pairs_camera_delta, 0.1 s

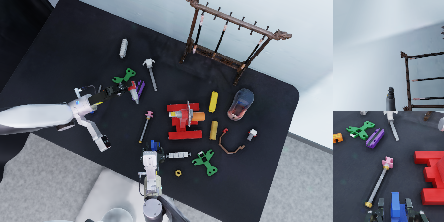R -54 137 947, -4 -72 70, 100 -5 1, 34. L -113 -80 755, 90 -38 -20, 20 -4 98, 23. Camera 1029, 0 -24 -97

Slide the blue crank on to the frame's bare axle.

R: position x=+0 y=-5 z=+3 rotation rx=+0.1 ry=+0.0 rz=-0.1 grip=+1 | L: position x=+0 y=+0 z=+0 grip=-23
